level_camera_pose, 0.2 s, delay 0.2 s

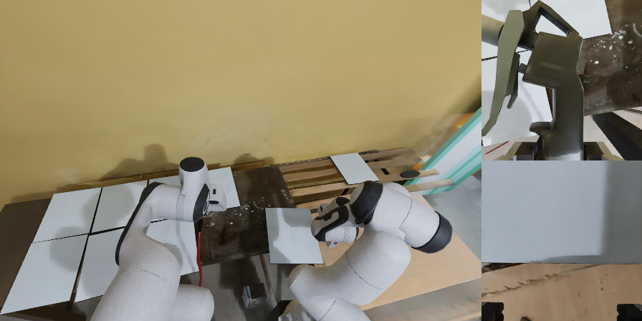R 458 1060 482, 0 100 0, -1 0 100, 78. L -132 748 412, -3 100 1, 100 3 2, 31. Camera 1088, 2 74 67, 100 -3 0
R614765370500600500499500600078 L467687353497600501600503502031

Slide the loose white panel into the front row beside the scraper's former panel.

R615766371500600500499500600078 L468684352500600500600500502000
